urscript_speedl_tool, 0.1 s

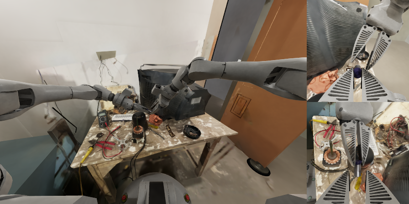R -6 350 552, -51 81 30, 8 -30 95, 42. L -48 354 556, 88 47 10, 18 -12 -98, 19. Base. Camera 589, 0 45 89, 100 -1 0

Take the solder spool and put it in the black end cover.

speedl(in_tool([0.001, -0.010, 0.045, 0.00, 0.00, 0.00]), a=5) # right
rq_move(163) # right
speedl(in_tool([0.000, 0.000, 0.000, 0.06, -0.02, -0.99]), a=5) # left
rq_move(224) # left
set_base([0.000, 0.000, 0.00])
